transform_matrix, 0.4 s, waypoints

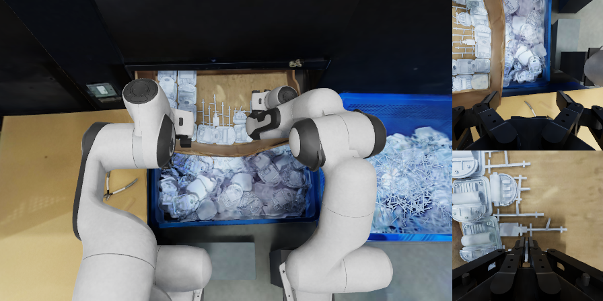R 653 -99 413, 38 14 -91, 92 -1 38, 4. L 327 220 756, -1 -1 -100, -100 -1 1, 85. Camera 3 51 1622, 35 1 -94, 0 -100 -1
right matrix: -0.045 0.924 0.380 0.653 0.990 -0.010 0.140 -0.099 0.133 0.382 -0.914 0.413; gripper: 0.004
left matrix: 0.007 -1.000 -0.008 0.327 -1.000 -0.007 -0.010 0.220 0.010 0.008 -1.000 0.756; gripper: 0.085

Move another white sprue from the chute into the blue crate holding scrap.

right matrix: -0.046 0.926 0.374 0.641 0.990 -0.008 0.143 -0.100 0.136 0.377 -0.916 0.421; gripper: 0.000
